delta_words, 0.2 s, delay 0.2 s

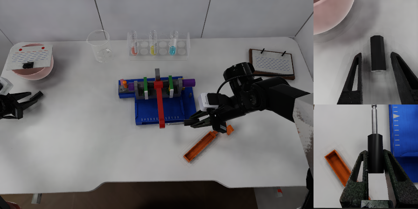R 110 602 252, -76 65 -6, -10 -2 100, 17. L -443 677 374, 57 49 66, 76 0 -65, 34. Camera 696, 0 89 46, 100 0 0

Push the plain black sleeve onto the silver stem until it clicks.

R right 0 close 14 L right 7 down 9 away 4 tipnear 1 close 3
